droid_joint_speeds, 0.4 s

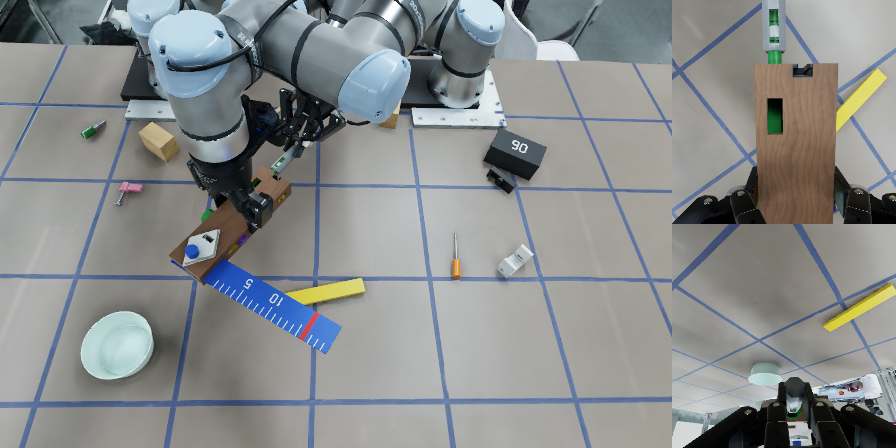R joints 136 -83 115 -132 -136 -101, 399 -44 231, 58 -42 -70, 58 81 0, 18. L joints -122 -123 -64 -82 91 184, 543 -127 231, 2 -1 -100, 58 81 0, 63. Camera 891 -2 803, -51 5 -86, 1 100 5

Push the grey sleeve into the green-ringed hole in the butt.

[-0.02, 0.00, 0.01, -0.03, 0.00, -0.03, 1.00, 0.00, 0.00, 0.00, 0.00, 0.00, 0.00, 0.74]
